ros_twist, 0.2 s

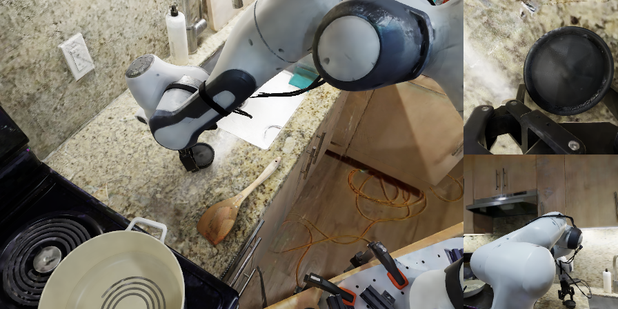R 583 316 166, -4 -23 -97, -99 11 2, 79. Camera 22 424 939, 55 -22 -80, -38 -93 0

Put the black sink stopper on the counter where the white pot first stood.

twist: {linear: {x: 0.000, y: 0.001, z: -0.003}, angular: {x: -0.01, y: -0.01, z: 0.00}}
gripper: {position: 0.039}
